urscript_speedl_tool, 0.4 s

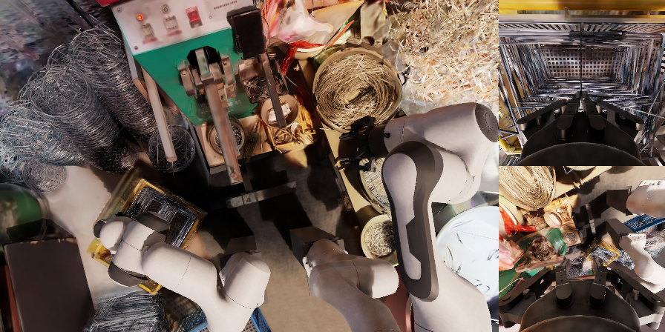R 254 783 129, -44 90 1, -4 0 -100, 50. L -527 1520 -158, 20 98 -10, 51 -1 86, 5. Camera 1752, 0 99 10, 100 0 0

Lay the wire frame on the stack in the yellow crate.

speedl(in_tool([0.000, 0.000, 0.000, 0.00, 0.00, 0.00]), a=5) # right
rq_move(106) # right
speedl(in_tool([-0.001, 0.000, 0.004, 0.00, 0.05, 0.00]), a=5) # left
rq_move(254) # left
